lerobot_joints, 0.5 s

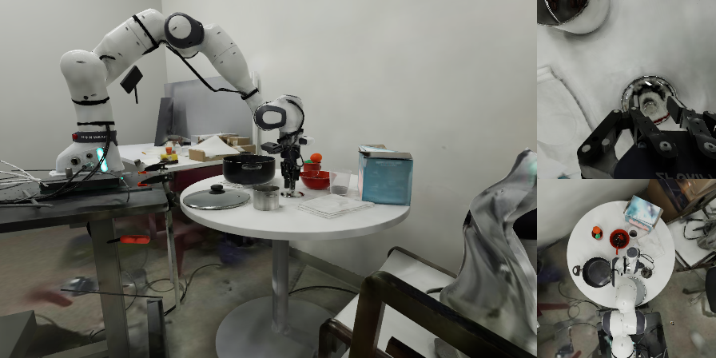R joints -9 55 -7 -90 7 145 -16, 654 -174 34, -3 -1 -100, 3 100 -1, 42. Camera 143 -1186 325, 38 90 -22, 92 -39 0
{"j1.pos": -8.9, "j2.pos": 54.9, "j3.pos": -6.8, "j4.pos": -90.4, "j5.pos": 6.8, "j6.pos": 144.6, "j7.pos": -16.4, "grip.pos": 49}

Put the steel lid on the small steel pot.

{"j1.pos": -9.9, "j2.pos": 57.1, "j3.pos": -5.9, "j4.pos": -87.7, "j5.pos": 7.3, "j6.pos": 145.4, "j7.pos": -16.7, "grip.pos": 50}
